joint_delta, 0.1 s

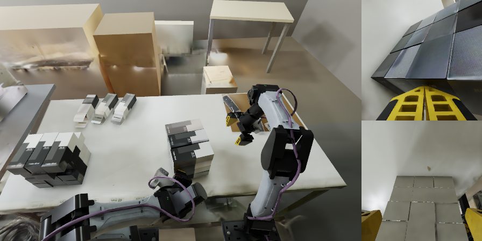R joints -10 111 104 -88 -24 70, 354 -221 179, -1 42 -91, -99 -15 -5, 93. L joints -72 69 29 -14 -54 -113, 207 33 124, 88 -6 -48, 40 -46 79, 0. Camera -95 42 810, 65 -4 -76, -7 -100 -1

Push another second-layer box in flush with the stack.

R500500500500500500501 L502495492524493517500
